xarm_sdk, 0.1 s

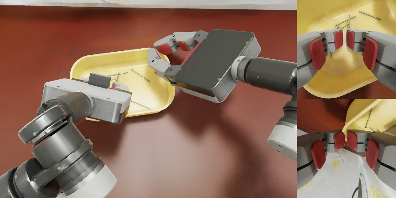R 633 54 58, 47 52 -71, -74 67 0, 9. L 557 169 15, 40 -13 -91, -32 -95 0, 16. Camera 313 112 769, 27 -5 -96, -6 -100 3
right.set_servo_cartesian([632.6, 53.7, 57.8, 180.0, 44.6, -132.3])
right.set_gripper_position(74)
left.set_servo_cartesian([556.8, 168.6, 14.8, -179.7, -24.8, -18.9])
left.set_gripper_position(130)

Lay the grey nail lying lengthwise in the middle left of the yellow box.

right.set_servo_cartesian([632.7, 53.7, 57.8, 180.1, 44.6, -132.2])
right.set_gripper_position(75)
left.set_servo_cartesian([558.5, 167.4, 14.8, -179.6, -25.3, -20.9])
left.set_gripper_position(133)
